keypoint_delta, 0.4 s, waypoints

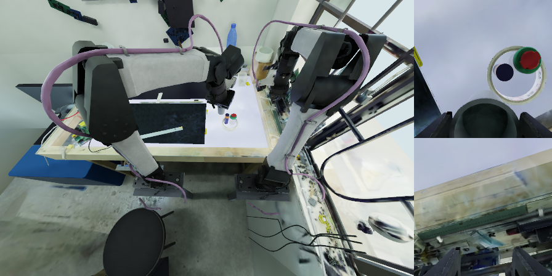R 321 415 459, 14 99 -4, 34 -1 94, 33. L 56 385 397, 20 91 37, 89 -1 -46, 43. Camera 546, -3 87 50, 100 3 0

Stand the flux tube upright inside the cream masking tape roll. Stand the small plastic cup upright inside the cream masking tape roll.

R496500499496500505493501496 L545508497498500497509499499
